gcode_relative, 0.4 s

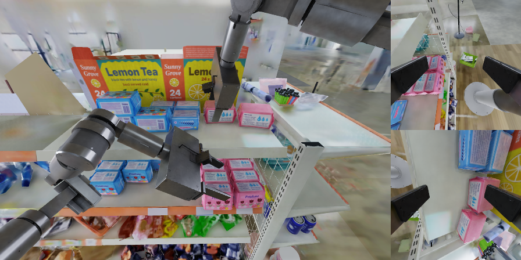R 568 -67 491, 40 10 -91, 92 3 40, 93. L 342 -69 384, 5 -79 -61, -100 -1 -8, 93. Base. Head 0 33. Camera 55 0 733, 84 0 -55, 0 -100 0

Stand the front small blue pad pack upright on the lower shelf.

T1 G91 G1 X0.0 Y0.0 Z0.0 A0.0 B0.0 C0.0 S93.9
T2 G91 G1 X0.0 Y0.0 Z0.0 A0.0 B0.0 C0.0 S93.3
M100 (base) 4.3 19.6 0.0
